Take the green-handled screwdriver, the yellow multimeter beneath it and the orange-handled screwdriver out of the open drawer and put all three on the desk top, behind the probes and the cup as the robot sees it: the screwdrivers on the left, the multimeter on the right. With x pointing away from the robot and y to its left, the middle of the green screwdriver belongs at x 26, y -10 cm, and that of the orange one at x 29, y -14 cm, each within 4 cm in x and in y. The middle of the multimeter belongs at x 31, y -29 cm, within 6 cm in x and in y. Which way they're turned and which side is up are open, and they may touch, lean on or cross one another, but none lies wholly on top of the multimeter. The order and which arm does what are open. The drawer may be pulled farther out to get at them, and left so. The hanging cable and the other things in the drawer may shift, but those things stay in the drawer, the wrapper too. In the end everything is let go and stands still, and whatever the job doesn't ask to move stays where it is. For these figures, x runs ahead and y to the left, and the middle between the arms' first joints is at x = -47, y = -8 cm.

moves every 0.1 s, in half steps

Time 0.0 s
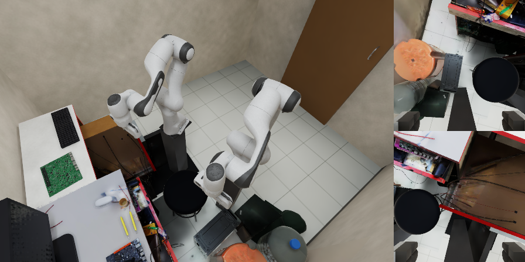C555 R404748421500600501422499562079e477663510 L522748325502600500424502565078e594662414

R503516481499502502460
R507532462498506503460
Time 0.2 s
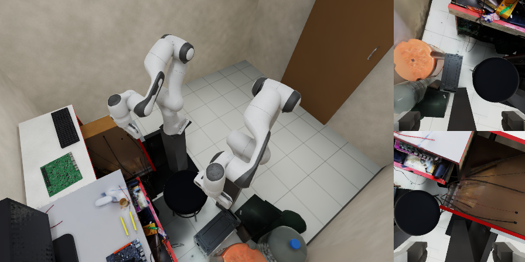C555 R405750419499600501422499563051e476662509 L522748325502600500424502565078e594662414

R515560431495510504460
R514572417494510506460
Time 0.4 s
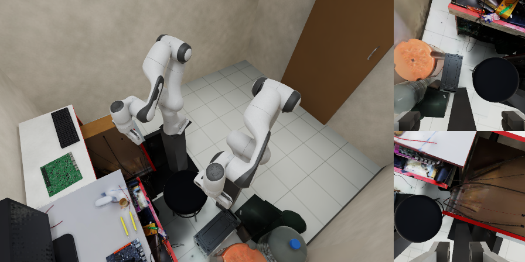C555 R406756412498600499425499566009e471659503 L522748325502600500424502565078e594662414

R514578410493512507482
R514576410493512507500
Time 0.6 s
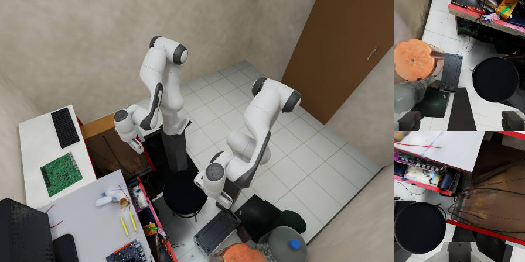C555 R408765403495600497428499569000e465657493 L522748325502600500424502565078e594662414

R514572410493512507500
R516572411493512507500
